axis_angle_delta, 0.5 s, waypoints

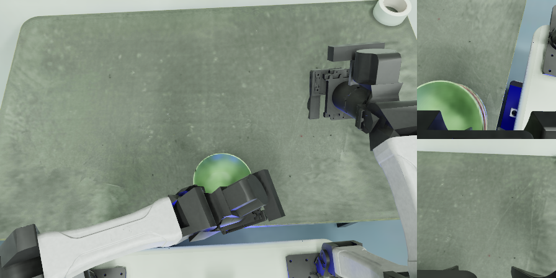R 334 -295 236, 71 2 -70, 3 -100 0, 73. L 135 -71 124, 22 -48 -85, -96 -24 -11, 35. Camera -2 -14 862, 40 -2 -92, -7 -100 -1

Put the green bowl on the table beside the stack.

right position: 0.0 0.0 0.0
left position: 0.2 0.0 -0.9; rotation: -0.93 -0.14 0.34 0.7; gripper: 3.3
